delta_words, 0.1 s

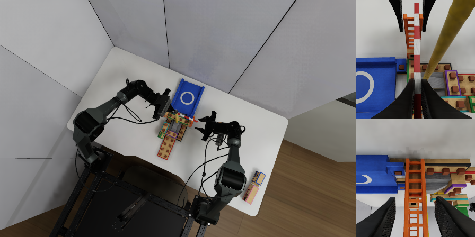R 112 1046 205, -65 72 26, -38 -1 -93, 44. L -35 965 262, 65 71 -29, -40 -1 -92, 7. Camera 1151, 0 97 22, 100 0 0

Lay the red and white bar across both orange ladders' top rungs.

R right 0 tipaway 0 open 1 L down 2 away 3 tipaway 1 ccw 1 close 7
